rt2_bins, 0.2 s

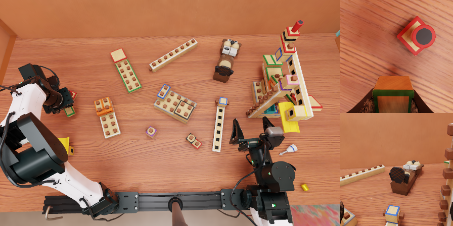R 242 -233 189, 100 8 -4, 8 -99 -10, 96. L 377 452 52, 22 10 -97, 44 -90 0, 31. Camera 60 34 796, 34 -1 -94, -3 -100 0

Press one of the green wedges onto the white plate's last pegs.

0 128 128 128 128 128 128 1 114 110 138 128 127 126 255
